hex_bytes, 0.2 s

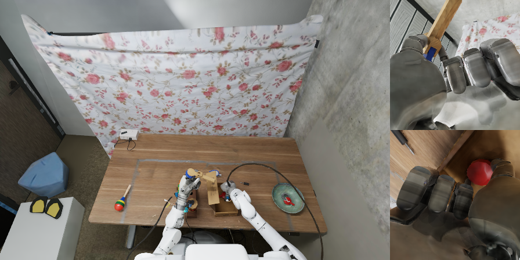R 210 1307 590, 21 98 -3, 2 -4 -100, 44, tips -61 -136 235, -59 -192 236, -29 -144 135, -8 -146 131, 11 -151 124. L 25 939 525, 77 -64 -5, 13 8 99, 20, tips -65 151 222, -66 180 222, -32 151 125, -12 153 123, 9 160 116. Camera 1332, 0 75 67, 100 0 0

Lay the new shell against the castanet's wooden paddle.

8498076A17F98067EFFFF8008008008008008008008008008008008008008008008067A482891681A688FFF800800800800800800800800800800800800800800800
